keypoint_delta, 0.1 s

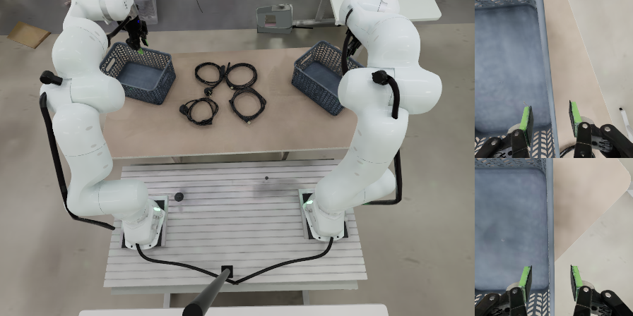R 496 855 841, -1 100 1, 72 0 69, 49. L -460 854 908, -2 100 0, 31 1 95, 50. Camera 988, -2 93 37, 100 2 0

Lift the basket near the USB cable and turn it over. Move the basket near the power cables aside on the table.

R497509502523500514487500480 L498511500497499477513500525
